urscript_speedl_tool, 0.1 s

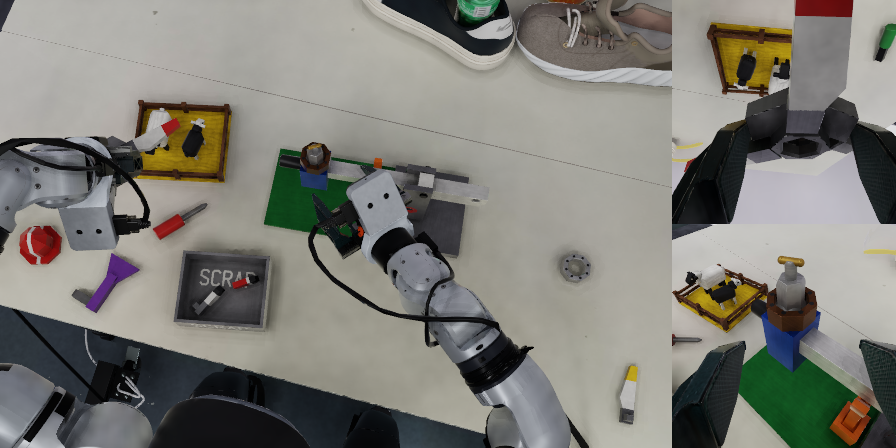R 8 798 291, -50 35 79, 84 1 54, 65. L -261 761 305, -2 91 40, -100 0 -4, 56. Camera 947, 0 96 29, 100 0 0

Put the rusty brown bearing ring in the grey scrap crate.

speedl(in_tool([-0.010, -0.006, 0.023, 0.00, 0.00, 0.00]), a=5) # right
rq_move(49) # right
speedl(in_tool([0.001, 0.033, 0.000, 0.03, 0.00, 0.03]), a=5) # left
rq_move(114) # left
